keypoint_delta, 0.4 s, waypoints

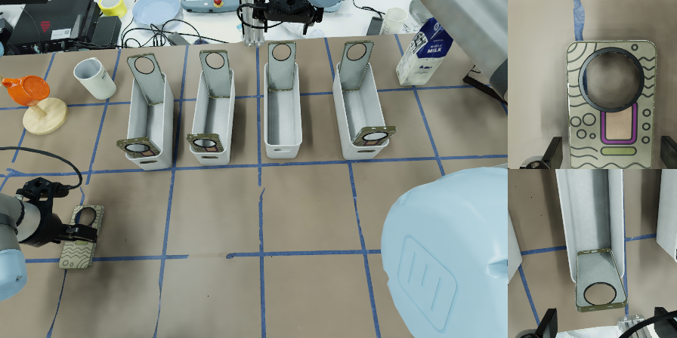R 50 454 560, -3 98 21, -99 -5 9, 87. L -472 678 126, 0 100 0, 100 0 1, 88. Camera 693, -4 91 42, 100 5 0

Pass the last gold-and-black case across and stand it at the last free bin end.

R519487456469515440476490498 L501507499460499499540499500
